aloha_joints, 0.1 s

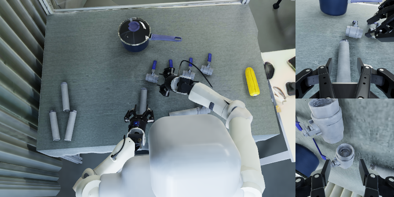R joints -51 -13 78 -58 -115 15 -26, 518 -31 63, 49 40 -77, -87 28 -41, 52. L joints -3 13 -50 -97 -60 42 -17, 383 71 62, 85 -17 -50, -12 -98 13, 54. Camera -6 54 1277, 33 -1 -94, -7 -100 -1
[-0.053, 0.222, -0.875, -1.699, -1.044, 0.738, -0.301, 0.61, -0.894, -0.228, 1.359, -1.016, -2.007, 0.260, -0.459, 0.59]

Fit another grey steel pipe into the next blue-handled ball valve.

[-0.055, 0.226, -0.874, -1.698, -1.047, 0.737, -0.305, 0.61, -0.893, -0.230, 1.358, -1.019, -2.011, 0.258, -0.468, 0.60]
